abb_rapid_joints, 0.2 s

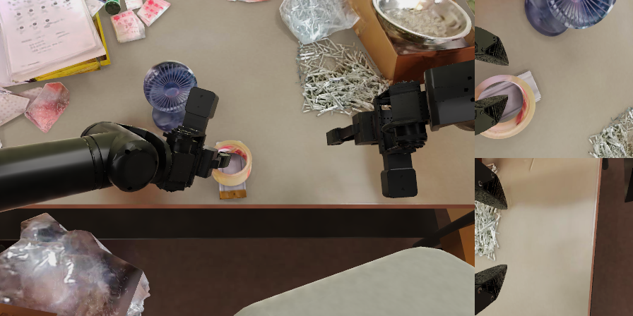R joints -87 -53 94 -99 39 -35 62, 510 -218 121, 34 0 -94, 0 100 0, 77. L joints -98 41 -121 -103 119 18 36, 526 91 78, 50 -24 -83, -43 -90 0, 42. Camera 135 64 815, 45 -3 -89, -8 -100 0
T_ROB_R: MoveAbsJ [-87.0,-53.2,94.3,-99.1,39.4,-35.2,62.1], vmax, fine, tool0;
T_ROB_R: g_MoveTo 77.5;
T_ROB_L: MoveAbsJ [-98.0,40.7,-120.7,-103.5,119.5,17.9,36.0], vmax, fine, tool0;
T_ROB_L: g_MoveTo 42.3;

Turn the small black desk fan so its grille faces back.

T_ROB_R: g_MoveTo 77.4;
T_ROB_L: MoveAbsJ [-99.7,42.6,-120.4,-106.2,120.6,18.6,37.5], vmax, fine, tool0;
T_ROB_L: g_MoveTo 55.3;
